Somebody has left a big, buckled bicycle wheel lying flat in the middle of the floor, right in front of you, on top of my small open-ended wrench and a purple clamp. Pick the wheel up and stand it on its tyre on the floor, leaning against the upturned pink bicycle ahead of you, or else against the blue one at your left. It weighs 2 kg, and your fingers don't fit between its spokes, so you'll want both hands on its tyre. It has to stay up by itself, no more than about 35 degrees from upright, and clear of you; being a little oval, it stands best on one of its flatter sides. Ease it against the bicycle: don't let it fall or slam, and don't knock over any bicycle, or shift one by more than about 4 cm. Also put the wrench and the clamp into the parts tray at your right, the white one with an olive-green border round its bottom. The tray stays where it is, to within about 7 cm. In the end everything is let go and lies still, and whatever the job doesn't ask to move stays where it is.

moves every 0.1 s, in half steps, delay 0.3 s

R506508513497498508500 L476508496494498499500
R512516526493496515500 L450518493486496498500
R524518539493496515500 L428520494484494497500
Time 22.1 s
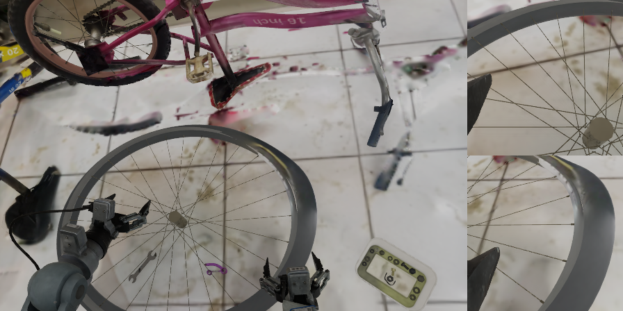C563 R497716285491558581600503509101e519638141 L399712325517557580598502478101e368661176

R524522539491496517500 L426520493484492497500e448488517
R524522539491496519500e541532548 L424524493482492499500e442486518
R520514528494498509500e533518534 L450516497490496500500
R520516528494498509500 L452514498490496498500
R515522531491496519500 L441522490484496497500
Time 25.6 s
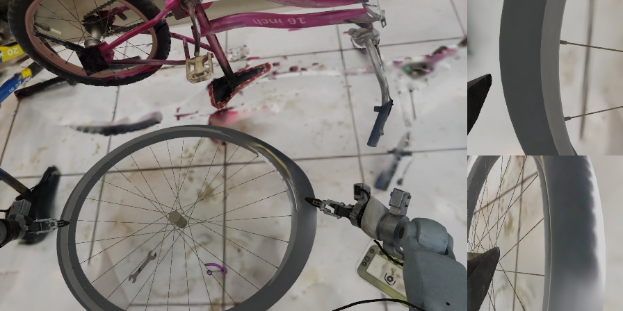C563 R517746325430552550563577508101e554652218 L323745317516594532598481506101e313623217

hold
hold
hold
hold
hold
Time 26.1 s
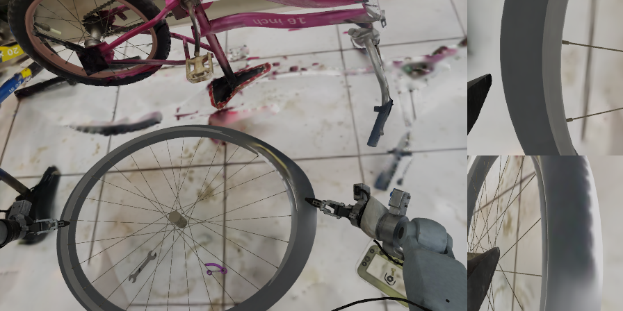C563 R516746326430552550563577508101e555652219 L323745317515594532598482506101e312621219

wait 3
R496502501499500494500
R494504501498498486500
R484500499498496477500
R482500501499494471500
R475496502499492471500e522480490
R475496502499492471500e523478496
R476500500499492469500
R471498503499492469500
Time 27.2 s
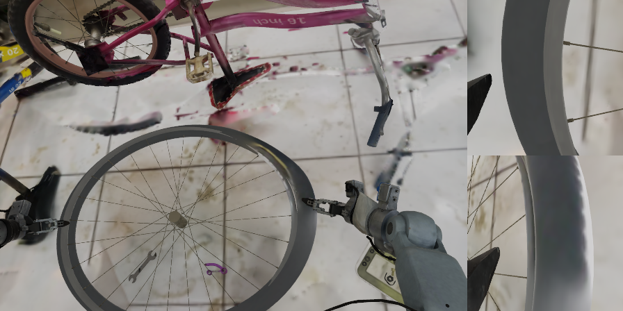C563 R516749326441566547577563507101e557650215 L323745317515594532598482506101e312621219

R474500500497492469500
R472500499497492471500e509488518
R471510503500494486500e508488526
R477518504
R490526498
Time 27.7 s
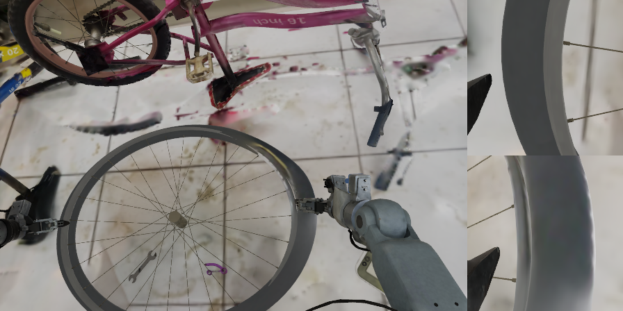C563 R514751327462582543592538510101e559648215 L323745317515594532598482506101e312621219

R488520500
R491514503e503494519
R491514503500500500488e506490521
R496516501498500498488
R494516499498500500492
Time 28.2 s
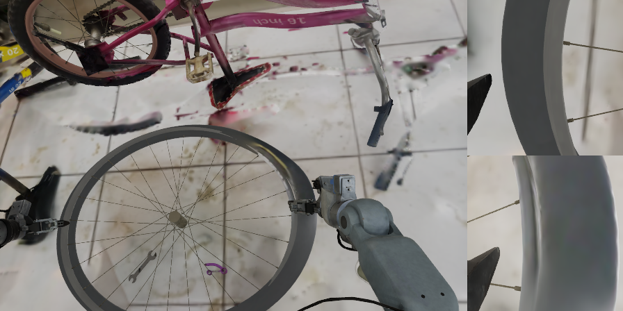C563 R509755328464583543593534512101e559648219 L323745317515594532598482506101e312621219

R492514501
R494508501500500500460
R496502501500500500460e505494509
R498502500500500500460e507492507
R502502500500500500460
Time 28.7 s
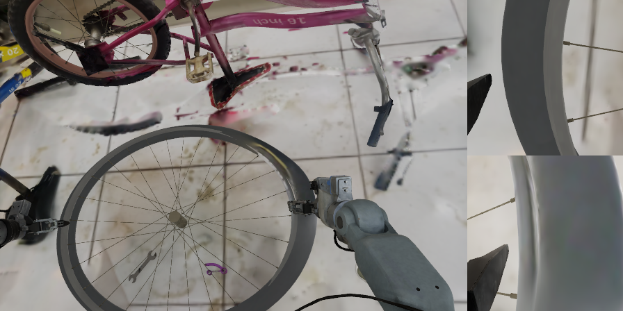C563 R508758328464583542593534512085e559647223 L323745317515594532598482506101e312621219

R502502498500500500460
R502502498500500500460
hold
hold
hold
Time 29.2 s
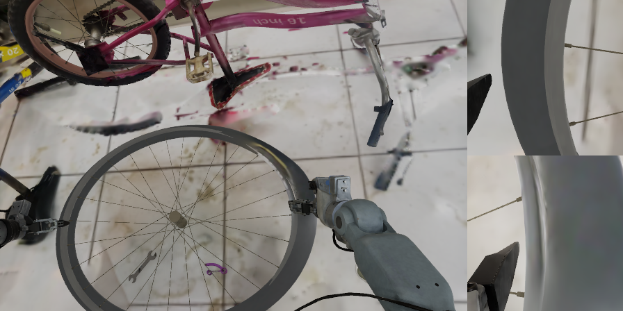C563 R508758328464583542593534512075e559647224 L323745317515594532598482506101e312621220

hold
R502512498499500504490 L500496500
R504524499501500506490 L500490500
R508528501501500506490 L502488498
R510528504499500506490 L506490499e490474510
R524518512499498504490 L517490495499498496500e490472510
R539506521500496500490e502486533 L524492492499498494500
R562500531501494496490e505480541 L541492489498496489500
R584500541501494494490 L548490482498496486500
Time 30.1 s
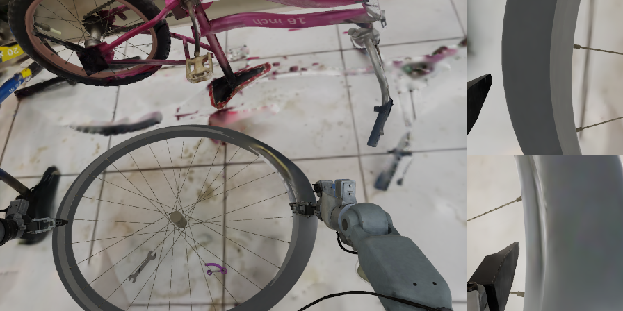C563 R508763328458580542591540513075e557648226 L323743317516593532598481507101e311618220

R604504546501498492490 L554490483499496484500
R604506542500500490490 L550496482498494486500e495484503
R590506532500502490490 L539500488500496490500e495484507
R500500500500500500490 L500500500500500500500
R500500500500500500490 L500500500500500500500
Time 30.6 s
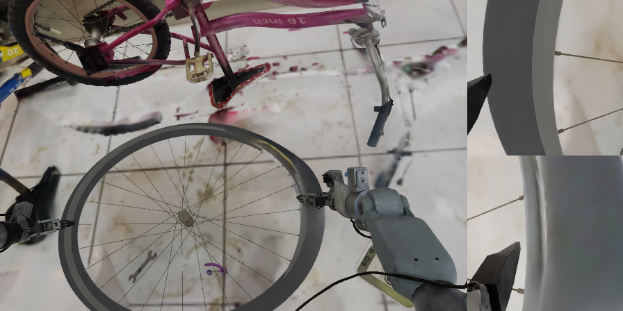C563 R514762334452579539588544520073e556646235 L333741314525591532595470512101e309614219

R499504492
R500504498 L505502495
L505502497
L502500498
L502500498
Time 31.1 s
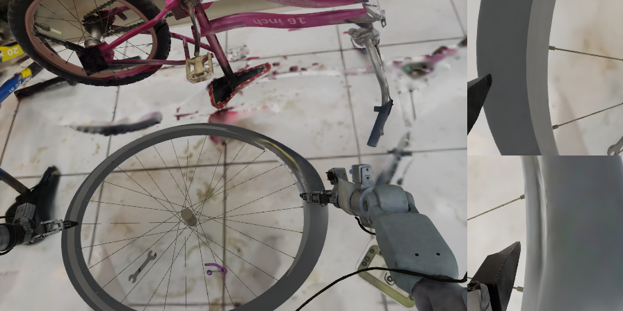C563 R516762335450578538587545521073e555646238 L335741313527591532594468514101e309612220

R499502508500496498490 L499502484503496496500
R497502516500494498490 L495502471503490492500
R495500528501492496490 L488512451504484490500
R495502530501490496490 L488514449508482489500
R496502524501492496490 L492516454503490492500
R498506514499494496490 L494516462501492494500
R498506512499496496490 L492514474503490494500
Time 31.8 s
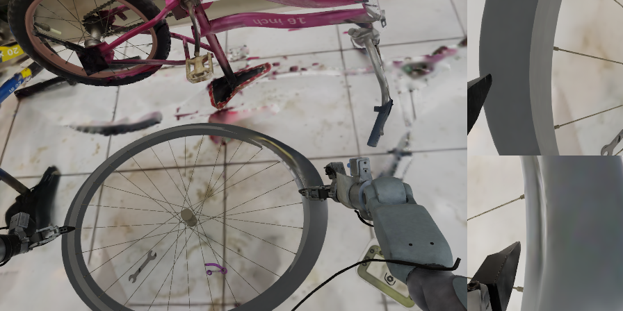C563 R515762340449578536586544526073e553646242 L334741308529587539590461521101e307608218

R498506512499496496490 L491518468501492496500
R499506508499496496490 L494514475501494496500
R499506508 L495510481503494496500
R500506502 L496508487
R500506502500498498490 L499510484500496498500
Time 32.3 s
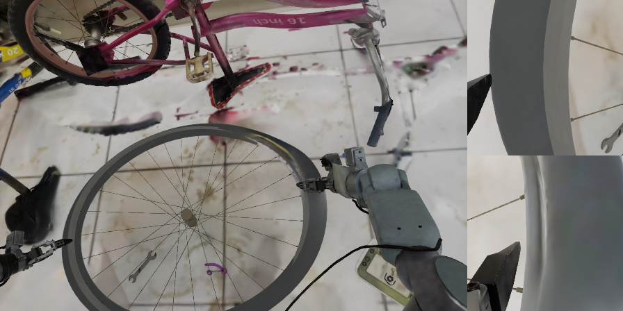C563 R514761344449579534586542530073e549645248 L332744300530584544585455527101e307605216

R499504504 L498510487
R499504506500496498490 L499514484500496498500
R499504506e493492519 L498512486500496498500
R500504502 L500508490
R500504498 L499504496
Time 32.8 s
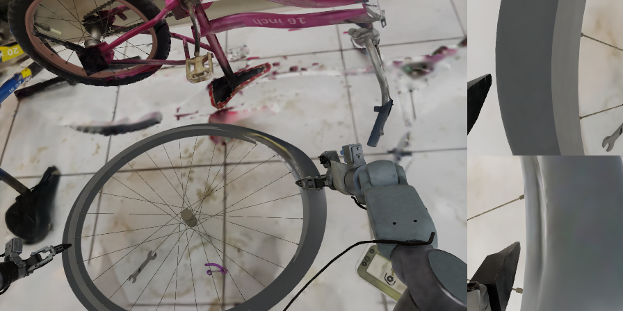C563 R514761346449579533585542531074e547645251 L332746297530583547584453529101e307606215

R500504498
R500504498
R500504498
R500504498
R500504498
R500504498
R500504498
R500504498
R500504498
R500504498
R500504498
R500504498 L498518498502500488500
R500504498 L499532494506500479500
R500504498 L487530494502498486500
R500504498 L486524500502498488500
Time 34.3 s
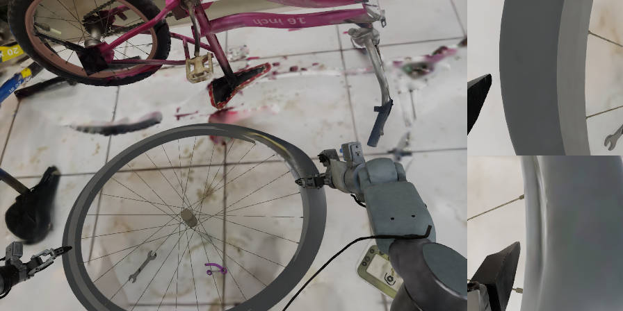C563 R513761347449579533585541532074e547644253 L332748296532582548582451529101e307608214

R500504498 L494518509506498487500
R500504498 L496522501504498489500
R500504498 L496514501503500492500
R500504498 L495510505503500492500
R500504498 L501510504504500489500
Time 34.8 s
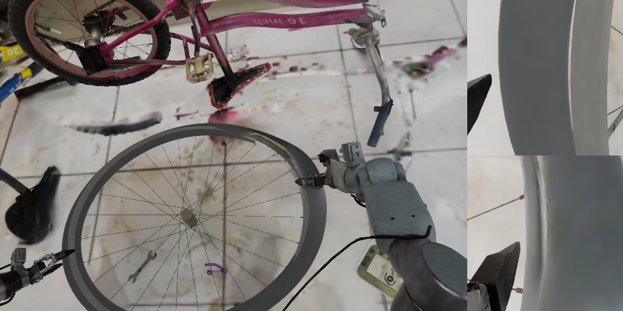C563 R513761347449579533585541532074e547644253 L333754295544574551573437528101e312620212

R500504498 L503512505504498487500
R500504498 L497510504503498492500
R500504498 L497506504503500494500
R500504498 L501504506504500490500
R500504498 L501506504501500494460
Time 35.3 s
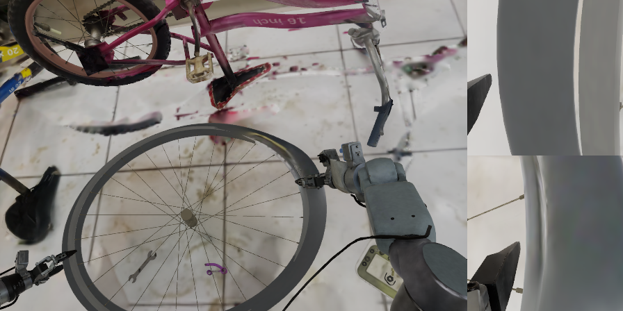C563 R513761347449579533585541532074e547644253 L334757295551567554566429525101e315629212

R500504498 L496504501500500500460
R500504498 L497496504500500500460
R500504498 L497496504500500500460
R500504498 L497496504500500500460
R500504498 L497496504
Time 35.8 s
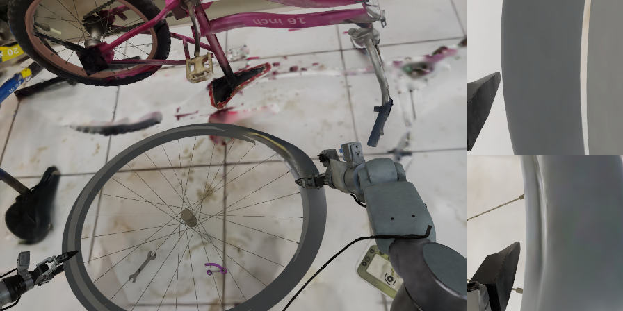C563 R513761347449579533585541532074e547644253 L334758295554564555563426524091e318633213

R500504498 L497498504
R500504498 L497498504
R500504498 L497498504
R500504498 L497498504
R500504498 L497498504
R500504498
R500504498
R500504498
R500504498
R500504498
R500504498
R500504498
R500504498
R500490498502498498490 L500486502504500501490
R502476498504498499490 L500474502508500501490
R500448500512500502490 L500458502512500500490
R500422512519500505490 L503444509518498501490
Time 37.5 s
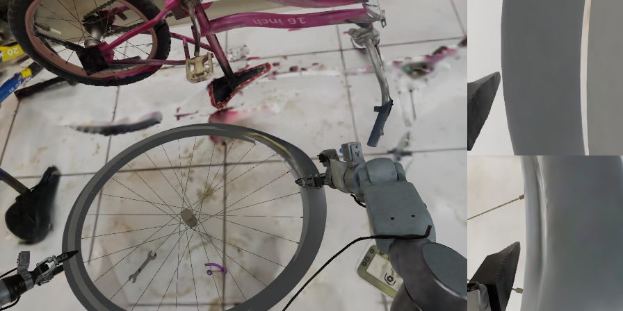C563 R513762347450580533585541532074e548644252 L334758295554564555563426524091e317632213

R498398510526500504490 L501434504524500500490
R500386500530500505490 L503432496527500499490
R497392491526500502490 L502442490525502498490
R498404487522500502490 L502452488523502498490
R495414493520498501490 L500460490518502499490
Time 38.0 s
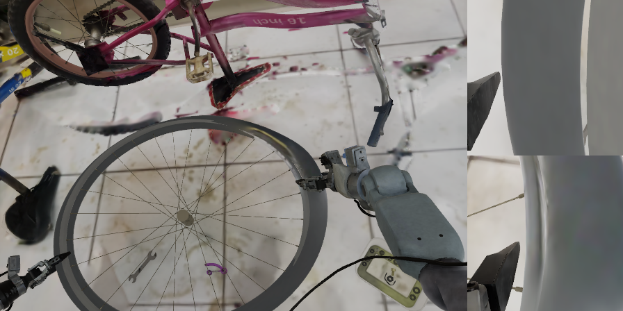C563 R514749343449576541585537537074e560639240 L334748294553557563564425514091e314625209

R498406486520498501490 L500452486520504499490
R498392475522496500490 L499440484526504500490
R497384469521494497490 L499428480528508503490
R497384469517492497490e536434441 L502424476528510505490
R496382479517492497490e531434449 L501416480527508507490e487454483
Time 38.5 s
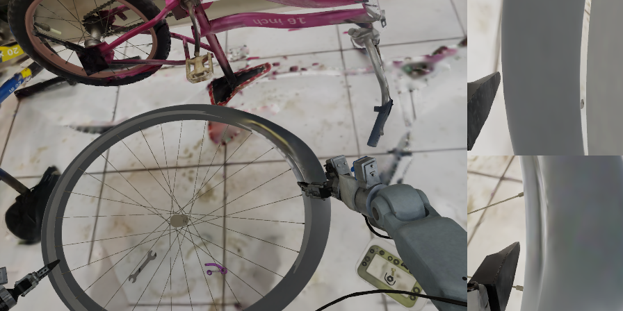C563 R514731335450569552585530543074e572628225 L334737288554545571565424498091e312620205

R494378487517492497460 L508414479525508506490e486448485
R500500500500500500460 L500500500500500500490
R500500500500500500462 L500500500500500500460
R486510477495498503473 L507476497511504504460
R496472497504498503491 L505476505506504501460
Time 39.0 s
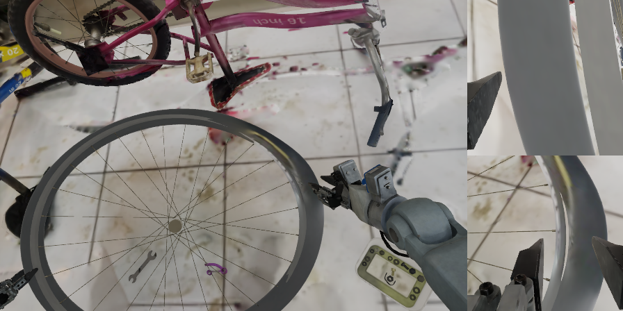C563 R518713329452567557585520548032e580614214 L332721284556534576569430481089e309611201

R487486504 L503490507
R489488502 L503492505
R491490503 L503492505
R491490503 L501492504
R494492501 L501494504
